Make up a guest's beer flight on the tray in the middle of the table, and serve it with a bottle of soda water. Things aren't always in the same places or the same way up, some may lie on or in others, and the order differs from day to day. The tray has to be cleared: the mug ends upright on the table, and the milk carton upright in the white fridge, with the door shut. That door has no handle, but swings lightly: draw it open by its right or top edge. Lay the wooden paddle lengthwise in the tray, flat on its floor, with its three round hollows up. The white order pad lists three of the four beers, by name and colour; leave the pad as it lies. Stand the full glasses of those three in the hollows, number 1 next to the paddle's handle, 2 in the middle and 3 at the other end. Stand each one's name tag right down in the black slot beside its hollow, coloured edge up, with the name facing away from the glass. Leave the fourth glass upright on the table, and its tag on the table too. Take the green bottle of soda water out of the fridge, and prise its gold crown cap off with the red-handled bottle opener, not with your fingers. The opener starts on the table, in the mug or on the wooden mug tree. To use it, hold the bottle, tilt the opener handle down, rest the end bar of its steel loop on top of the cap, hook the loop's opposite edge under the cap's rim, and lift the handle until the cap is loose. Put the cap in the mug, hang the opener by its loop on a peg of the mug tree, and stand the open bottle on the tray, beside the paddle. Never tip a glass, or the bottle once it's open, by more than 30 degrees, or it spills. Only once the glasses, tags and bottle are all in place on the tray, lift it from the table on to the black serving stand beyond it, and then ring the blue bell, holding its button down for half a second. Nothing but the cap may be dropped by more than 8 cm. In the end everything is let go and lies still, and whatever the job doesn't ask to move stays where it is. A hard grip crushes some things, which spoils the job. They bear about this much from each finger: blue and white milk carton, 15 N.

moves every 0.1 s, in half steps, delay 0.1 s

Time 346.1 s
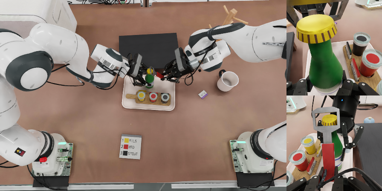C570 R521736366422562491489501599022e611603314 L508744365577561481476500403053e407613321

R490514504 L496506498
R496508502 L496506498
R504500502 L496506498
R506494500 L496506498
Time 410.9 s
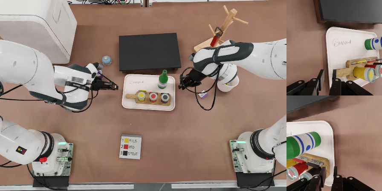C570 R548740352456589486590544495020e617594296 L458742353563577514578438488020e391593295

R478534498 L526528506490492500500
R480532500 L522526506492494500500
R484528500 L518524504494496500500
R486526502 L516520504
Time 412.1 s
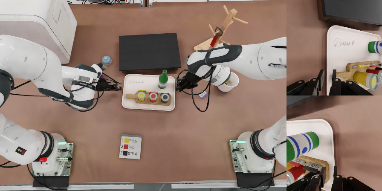C570 R545746352458590486591542495020e611596298 L461746354562578513579438495020e394596300

R502492500 L496494502
R502492498 L496494502
R502492498 L496494502
R502492498 L496494502
R502492498 L496494502
R502492498 L498494500
R502492498 L498494500
R502492498 L498494500
R502494498 L498494500
R504494498 L498494498
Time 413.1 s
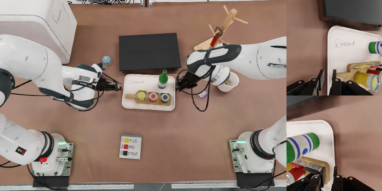C570 R544745352458589486591542495020e611596299 L461746354562578513579439495020e394596300

R504496496 L500494498
R506498496 L498496496
R506500496 L498498496
R504502498 L498500494
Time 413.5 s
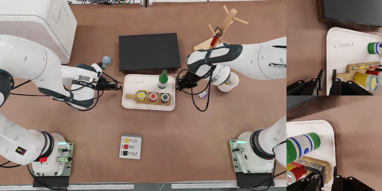C570 R544745352457589486590542494020e611596298 L461746355562577514579438495020e394596300

L498502494
L500502496
R496510498 L508510498
R490520496 L518518500
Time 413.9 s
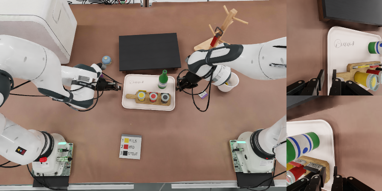C570 R545745352457589486590542494020e612596298 L461746354562578513579439495020e394596300

R486530496 L524526502
R482538494 L530536502
R480548494 L534544506
R480554496 L534548510
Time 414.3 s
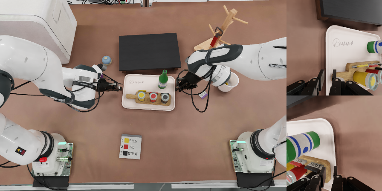C570 R544745351456589486590543492020e611596298 L462746353562577514578438494020e394596300

R482550502 L528546512
R482546508 L522542514
R482540512 L520538514
R484536512 L518536514
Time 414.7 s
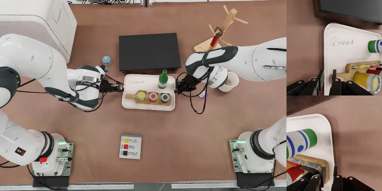C570 R543749349456589485590543492020e608598299 L465749353562577514578438494020e397598303

R484536512 L518534512
R484536510 L518534512
R484536510 L518534512
R484536510 L518536512
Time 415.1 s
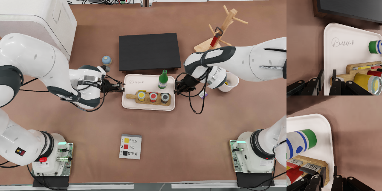C570 R542750349456589485590543492020e607598300 L466750354562577514578438494020e398599305

R484536510 L516536512
R484536510 L516538510
R484538510 L516538510
R486538510 L516534510
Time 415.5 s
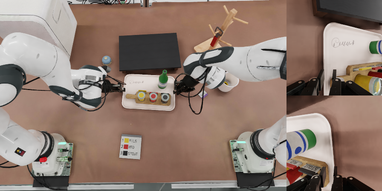C570 R542751349456589485590543492020e606599301 L467752354562577514578438494020e398599306

R486538510 L514532510
R486536510 L512528510
R486532510 L512526510
R488530510 L512526510
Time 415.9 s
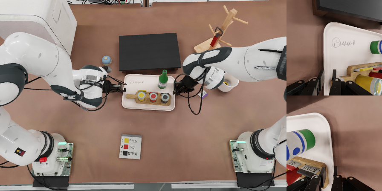C570 R541753349456589485590543492020e605600301 L467752354562577514578438494020e399600307

R488528510 L512526510
R488528510 L508526508
R488528510 L506522504
R490526508 L504522500
